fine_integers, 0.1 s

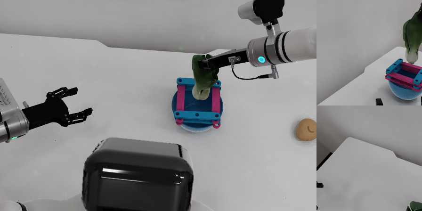R 436 -90 313, 24 67 -70, 65 -65 -40, 4. L 354 195 233, 60 -70 -39, -76 -65 0, 61. Camera -74 -33 1055, 47 4 -88, 9 -100 0
43647,-9009,31328,-23262,-7589,-6252,385,35422,19522,23269,20855,-9575,13846,6131

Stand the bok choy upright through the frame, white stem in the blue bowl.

43961,-8872,29869,-23189,-7556,-6623,0,35417,19509,23273,20840,-9563,13853,6168
